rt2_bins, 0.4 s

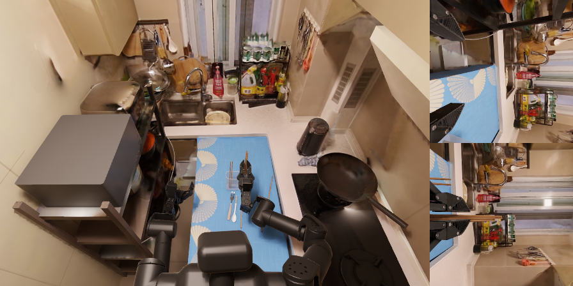R 646 -139 270, 100 -4 8, -4 -100 -1, 15. L 584 220 190, 95 -15 -28, -15 -99 1, 108. Camera -106 -5 1306, 66 3 -75, 2 -100 -3

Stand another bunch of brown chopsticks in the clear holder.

0 128 129 93 128 128 128 255 128 128 128 128 128 128 0
